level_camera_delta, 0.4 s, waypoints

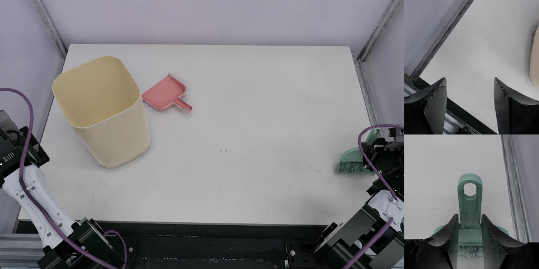R 466 821 440, 2 25 97, 100 2 -3, 24. L -461 780 375, -41 72 56, 80 -1 60, 55. Camera 956, -1 87 50, 100 1 0

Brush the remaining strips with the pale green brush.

R489499440494494506476 L501500500499500500499
